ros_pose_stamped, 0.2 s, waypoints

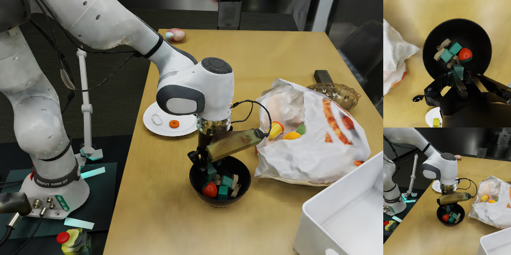R 446 -83 56, -1 0 -100, -93 -37 1, 27. Camera 322 -704 752, 9 76 -65, 99 -11 1
pose: {position: {x: 0.4458, y: -0.0826, z: 0.0556}, orientation: {x: 0.828, y: -0.561, z: -0.006, w: 0.002}}
gripper: {position: 0.0272}

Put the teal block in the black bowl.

pose: {position: {x: 0.4539, y: -0.0880, z: 0.0598}, orientation: {x: 0.826, y: -0.563, z: 0.000, w: 0.002}}
gripper: {position: 0.0414}
